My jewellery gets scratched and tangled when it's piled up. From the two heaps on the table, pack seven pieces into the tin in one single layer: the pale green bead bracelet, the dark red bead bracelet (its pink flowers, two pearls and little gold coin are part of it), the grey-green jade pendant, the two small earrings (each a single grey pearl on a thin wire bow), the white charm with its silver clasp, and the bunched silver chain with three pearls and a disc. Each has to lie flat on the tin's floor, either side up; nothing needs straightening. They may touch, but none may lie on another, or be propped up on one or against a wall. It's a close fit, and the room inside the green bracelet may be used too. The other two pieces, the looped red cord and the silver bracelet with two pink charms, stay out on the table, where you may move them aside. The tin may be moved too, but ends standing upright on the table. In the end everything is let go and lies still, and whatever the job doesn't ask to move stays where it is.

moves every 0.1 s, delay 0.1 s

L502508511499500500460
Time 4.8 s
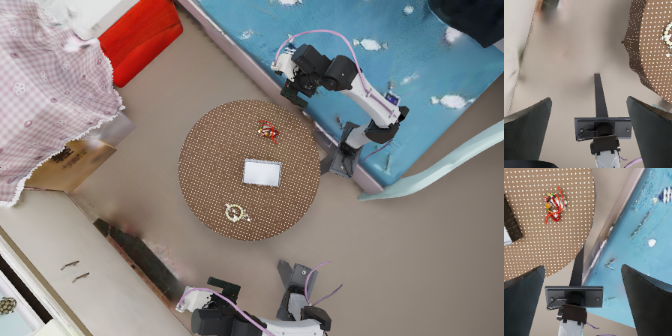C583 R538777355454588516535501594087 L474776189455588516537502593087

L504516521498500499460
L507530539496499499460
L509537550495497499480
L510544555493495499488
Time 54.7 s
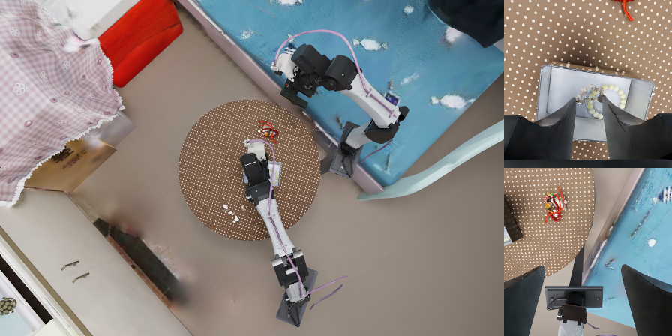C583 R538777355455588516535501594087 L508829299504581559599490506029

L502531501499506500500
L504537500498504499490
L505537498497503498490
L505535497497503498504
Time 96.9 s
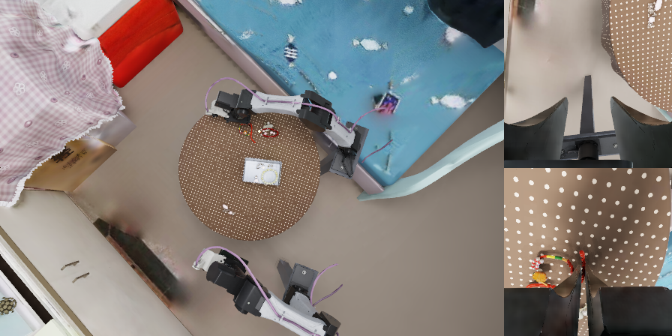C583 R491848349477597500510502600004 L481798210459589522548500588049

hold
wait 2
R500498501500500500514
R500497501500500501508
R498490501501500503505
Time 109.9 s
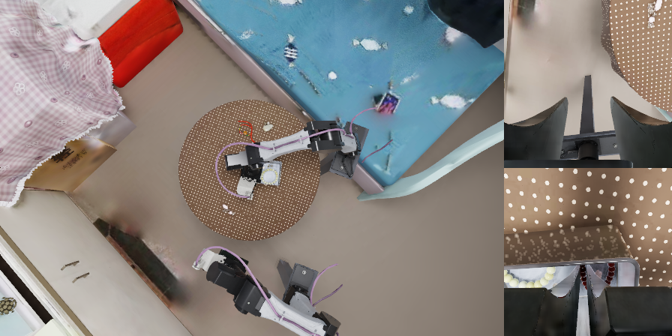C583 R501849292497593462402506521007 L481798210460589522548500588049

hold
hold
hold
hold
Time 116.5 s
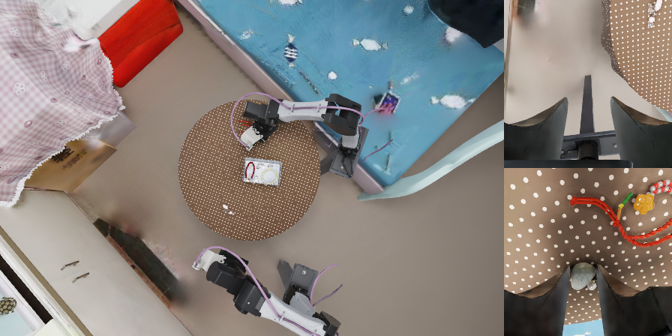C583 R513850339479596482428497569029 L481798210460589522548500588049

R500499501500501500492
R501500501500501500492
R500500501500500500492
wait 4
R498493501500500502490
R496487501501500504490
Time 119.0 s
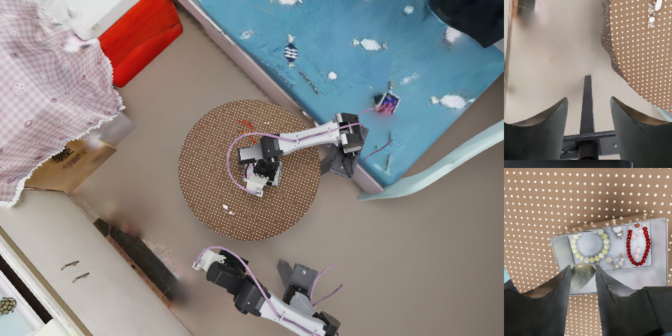C583 R515825288500587450406517531027 L481798210460589522548500588049

R503505494496502497490
R501501494496501498490
R502499495497501498490
R502499495497501498490
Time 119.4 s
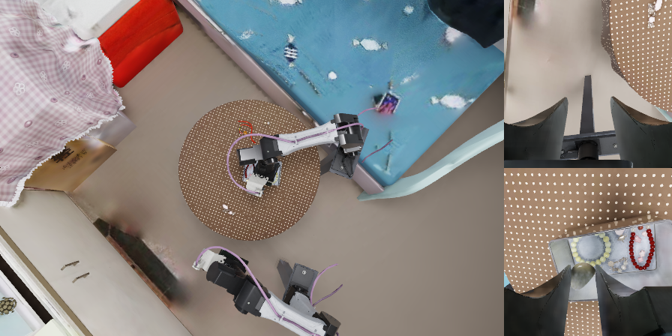C583 R516828287500586449407519532027 L481798210460589522548500588049

R501498495497501498490
R501498495497501499490
R501498496497500499490
R501498497
R500498498
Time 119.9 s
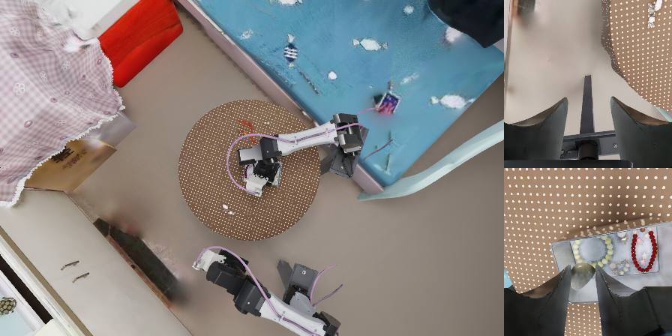C583 R516828287501585448407520532027 L481798210460589522548500588049

hold
hold
hold
hold
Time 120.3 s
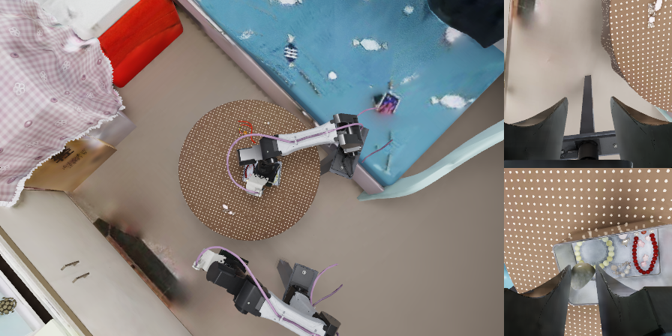C583 R516827286501585447407521532027 L481798210460589522548500588049

R499501499500502502490
R498503498500504503490
R500515499501504501490
R503523500501503499490
R504527500
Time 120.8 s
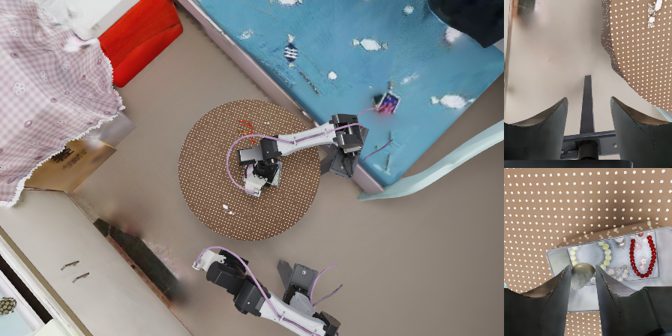C583 R515831286498584446408520534027 L481798210460589522548500588049

R504531500
R505530500
R505528501
R504523500
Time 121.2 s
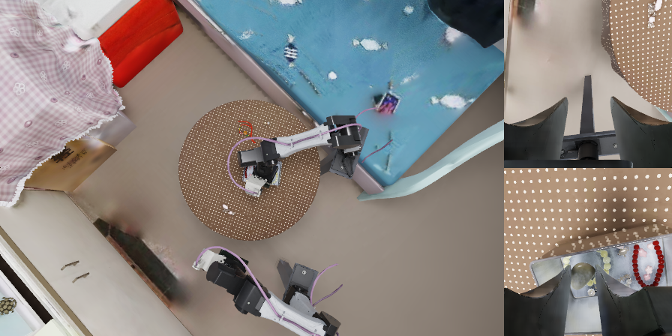C583 R515839286497584446408520535027 L481798210460589522548500588049

R503520500
R503516500
R504514500
R503511500
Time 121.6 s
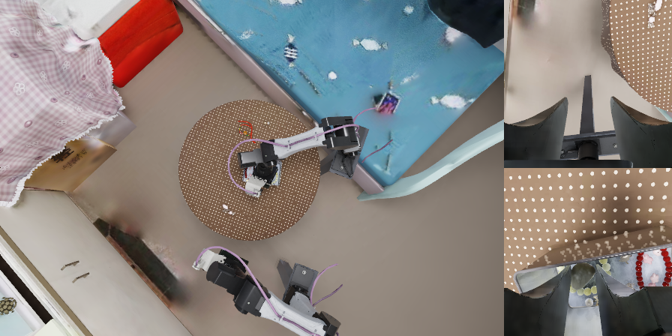C583 R515845286498584446409520535027 L481798210460589522548500588049

R503509500
R503506500
R503505500
R503505500
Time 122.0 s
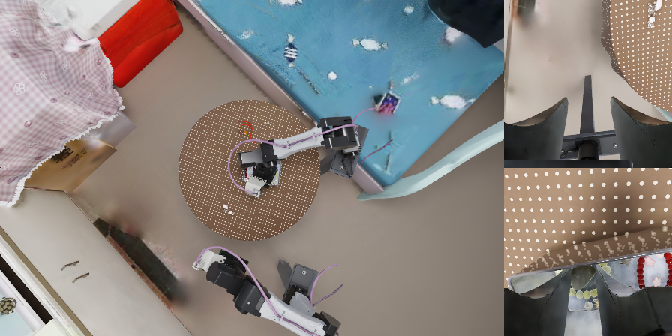C583 R515846286498584446409520535027 L481798210460589522548500588049

R503505500
R503503500
R501502501
hold
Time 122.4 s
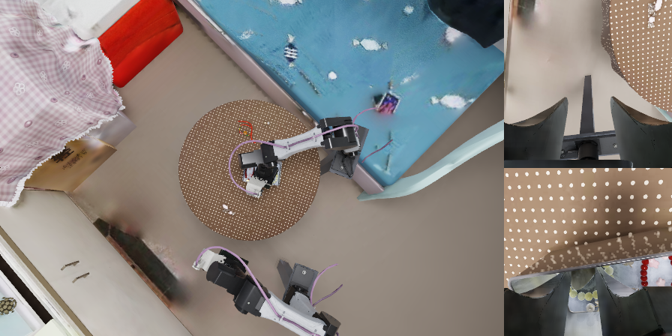C583 R516847285498584446409521535027 L481798210460589522548500588049

hold
hold
hold
hold
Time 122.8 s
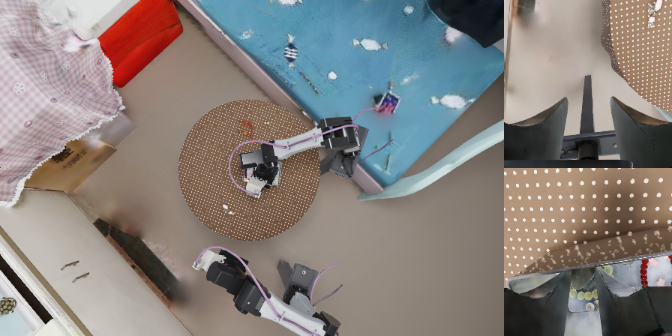C583 R516847286498585447409520535027 L481798210460589522548500588049

hold
R500499499500500500514
R499498499499500501506
R498493499499500502500
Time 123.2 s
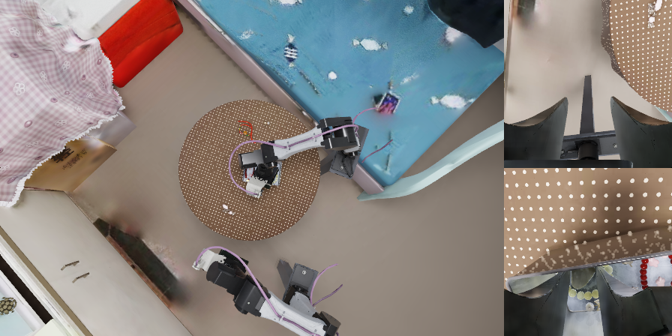C583 R516847286498585447409520535033 L481798210460589522548500588049

R497488499499500504500
R497484499499500505500
R496480498498500506500
R495475498498500508500
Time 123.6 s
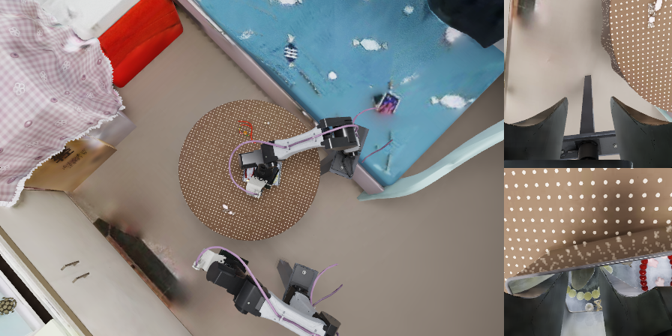C583 R516847286498585447409520535033 L481798210460589522548500588049

R493471498498500509500
R492462498498500509500
R490456497498500508500
R486448499498500507500
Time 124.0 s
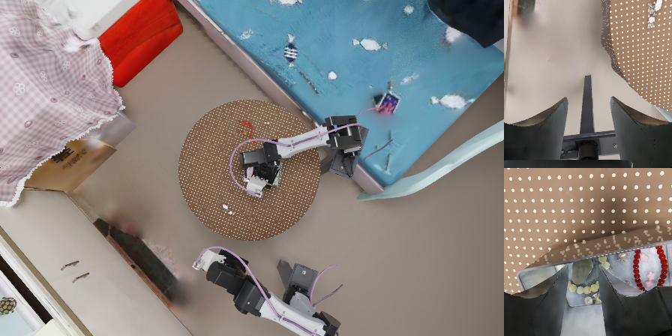C583 R515842286495584447408517535033 L481798210460589522548500588049

R480440501497500509500
R480441512499505510500
R482445523501510510500
R489461547505521507489
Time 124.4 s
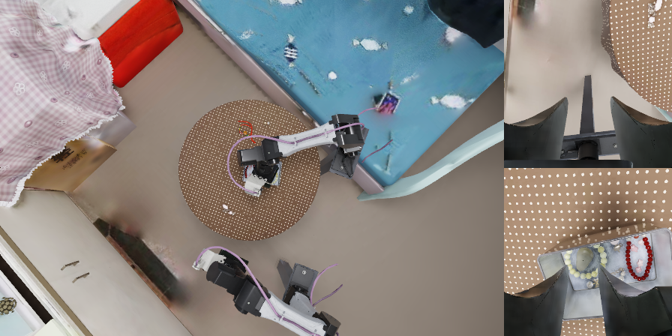C583 R513831287494584447408516537033 L481798210460589522548500588049

R495476567509531505489
R501485580512538502494
R506491583513541499500
R505500582513541497500
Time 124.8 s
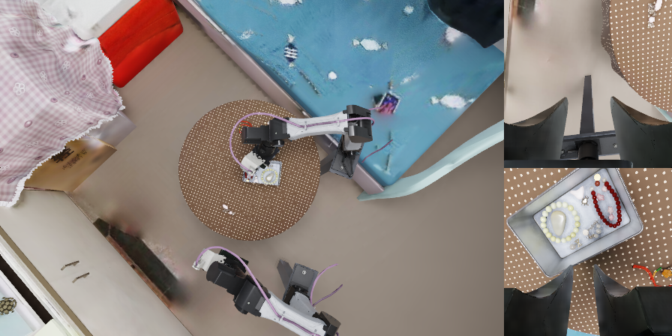C583 R512826307477588459424510564023 L481798210460589522548500588049

R505506581512542495500
R505511581512542494500
R504514580512542494500
R505527561509533493500
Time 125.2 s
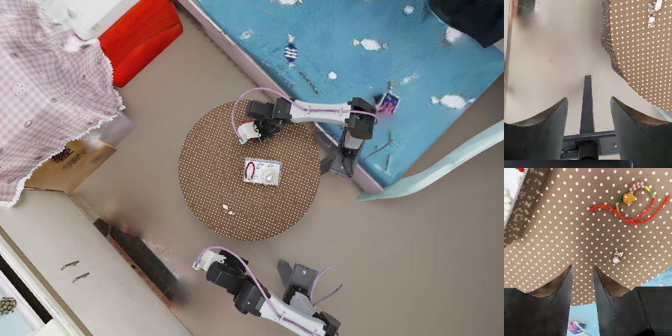C583 R513829332468593482458504591023 L481798210460589522548500588049

R507537543506523493500
R508533522503513495500
R507523511502507497500
R504509507502504499500
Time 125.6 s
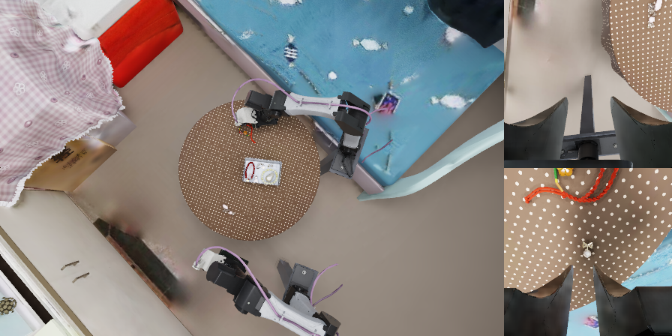C583 R514840345471596494480500598023 L481798210460589522548500588049

R502502506501503500500
R501500506
R501500506
R501500506
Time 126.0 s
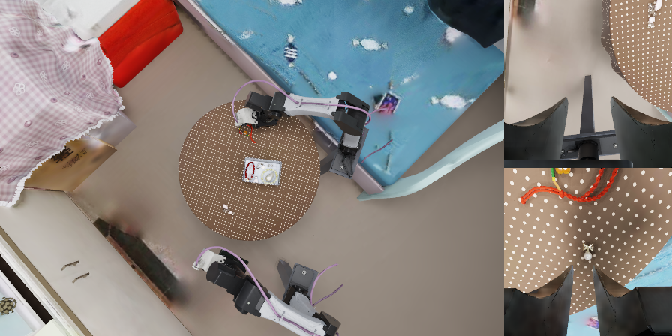C583 R515841345471596494481500598023 L481798210460589522548500588049

R501500506
R501500505
R501500503
hold
